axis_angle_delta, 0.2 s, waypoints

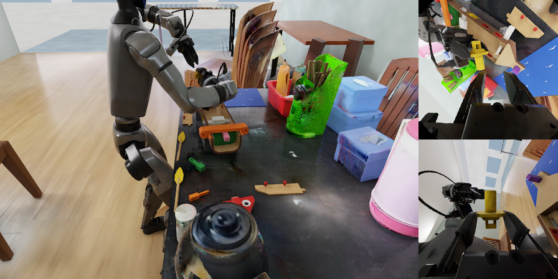R 220 19 196, -8 99 11, 15 12 -98, 44. L 225 82 220, 30 -50 -81, -15 82 -55, 32. Camera -124 -886 519, 33 78 -54, 92 -39 0

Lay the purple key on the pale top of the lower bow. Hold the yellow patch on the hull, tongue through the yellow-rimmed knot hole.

right position: 0.0 0.0 0.0; gripper: 0.0
left position: 0.1 -0.8 1.1; rotation: -0.96 0.28 -0.02 4.4
